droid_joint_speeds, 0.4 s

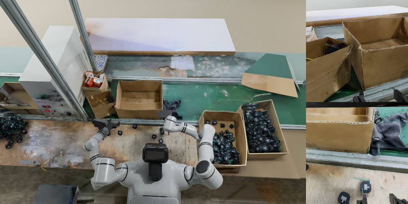R joints 62 101 -123 -91 -133 -94 243, 367 -67 112, 27 3 -96, 12 -99 0, 51. L joints 2 -121 58 95 126 65 -131, 421 328 111, 77 -21 -60, -28 -96 -2, 66. Camera -152 6 1323, 53 2 -85, 3 -100 0

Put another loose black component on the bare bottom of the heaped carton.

[-0.03, 0.14, -0.11, 0.25, -0.13, 0.23, -0.07, 0.20, 0.00, 0.00, 0.00, 0.00, 0.00, 0.00, 0.00, 0.00]
